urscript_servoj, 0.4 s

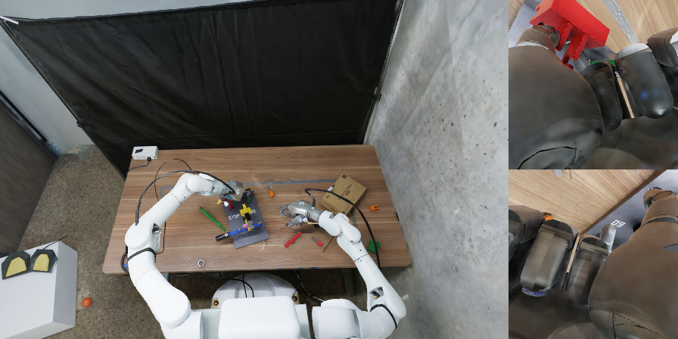R joints -55 -52 -12 -107 -19 15 33, 487 -150 107, -7 37 -93, -96 -28 -4, 43, tips -45 -139 233, -42 -192 235, -13 -144 130, 6 -146 130, 25 -150 123. L joints -19 42 77 -84 70 -54 -12, 610 114 140, 49 32 -82, 22 -95 -24, 19, tips -34 149 233, -36 178 234, -12 143 138, 9 144 134, 28 149 125. Camera -86 2 1391, 56 -1 -83, -4 -100 -2
servoj([-0.9647, -0.9155, -0.2008, -1.8646, -0.3365, 0.2538, 0.5803]) # right
rq_move(139) # right
set_thumb([-0.045, -0.139, 0.233]) # right
set_index([-0.042, -0.192, 0.235]) # right
set_middle([-0.013, -0.144, 0.130]) # right
set_ring([0.006, -0.146, 0.130]) # right
set_little([0.025, -0.150, 0.123]) # right
servoj([-0.3323, 0.7315, 1.3459, -1.4640, 1.2155, -0.9444, -0.2174]) # left
rq_move(203) # left
set_thumb([-0.034, 0.149, 0.233]) # left
set_index([-0.036, 0.178, 0.234]) # left
set_middle([-0.012, 0.143, 0.138]) # left
set_ring([0.009, 0.144, 0.134]) # left
set_little([0.028, 0.149, 0.125]) # left

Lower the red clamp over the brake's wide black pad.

rq_move(132) # right
set_index([-0.042, -0.191, 0.235]) # right
servoj([-0.3043, 0.7490, 1.3481, -1.4761, 1.2535, -0.9186, -0.1646]) # left
rq_move(255) # left
set_index([-0.035, 0.178, 0.234]) # left
